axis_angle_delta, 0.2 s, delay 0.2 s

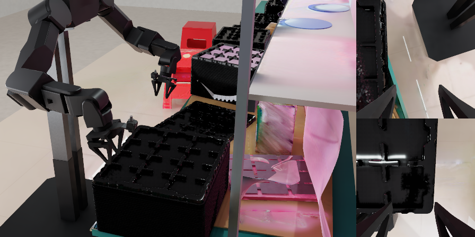R 527 -633 256, 24 2 -97, -4 -100 -3, 58. L 413 214 97, -11 -33 -94, -95 32 0, 59. Base. Camera 999 -1658 899, -24 87 -43, 97 26 0

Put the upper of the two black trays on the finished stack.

right position: 0.0 0.0 0.0; gripper: 5.8
left gripper: 5.8
base: 2.0 -0.4 0.0
